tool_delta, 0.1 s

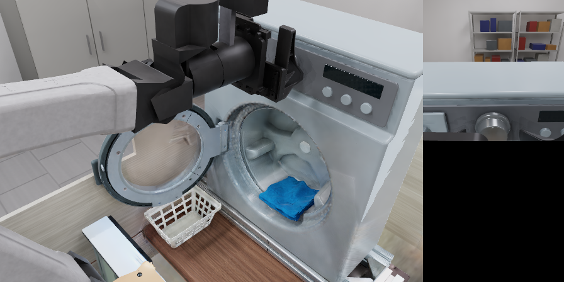R 105 263 540, 75 3 66, 66 1 -75, 73. Camera 688, 0 60 80, 100 0 0

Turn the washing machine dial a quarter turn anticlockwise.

R504500499502501499501
